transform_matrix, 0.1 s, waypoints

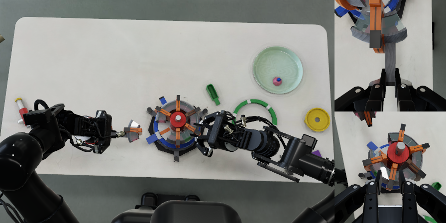R 330 -51 216, 24 59 -77, 96 -28 8, 32. L 309 216 185, 7 -34 -94, -100 1 -7, 15. Camera 140 29 1358, 21 1 -98, 5 -100 0
right matrix: 0.163 0.958 0.237 0.330 0.758 -0.275 0.591 -0.051 0.632 0.084 -0.771 0.216; gripper: 0.032
left matrix: -0.033 -0.997 0.067 0.309 -0.939 0.008 -0.343 0.216 0.342 -0.074 -0.937 0.185; gripper: 0.015

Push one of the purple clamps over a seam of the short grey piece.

right matrix: 0.215 0.948 0.234 0.343 0.797 -0.309 0.519 -0.100 0.564 0.075 -0.822 0.206; gripper: 0.033
left matrix: 0.065 -0.994 0.091 0.306 -0.937 -0.092 -0.336 0.201 0.342 -0.063 -0.937 0.191; gripper: 0.000
